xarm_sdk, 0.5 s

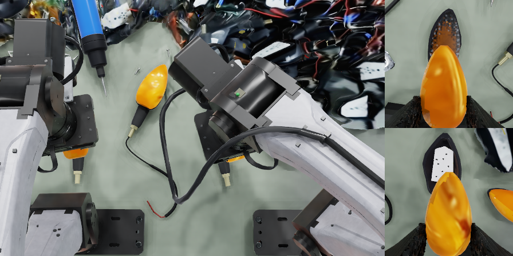R 131 -48 101, 1 2 -100, 27 -96 -2, 40. L 137 188 99, 0 0 -100, 18 -98 0, 40. Camera -10 2 882, 20 1 -98, 0 -100 -1
right.set_servo_cartesian([131.4, -48.2, 101.2, -178.9, -0.8, 15.9])
right.set_gripper_position(360)
left.set_servo_cartesian([136.9, 187.8, 98.6, 179.8, -0.2, 10.6])
left.set_gripper_position(359)

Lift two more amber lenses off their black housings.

right.set_servo_cartesian([97.3, -99.8, 35.2, -179.0, -0.8, 16.0])
right.set_gripper_position(319)
left.set_servo_cartesian([122.5, 149.3, 84.4, 179.7, 0.0, 52.4])
left.set_gripper_position(313)
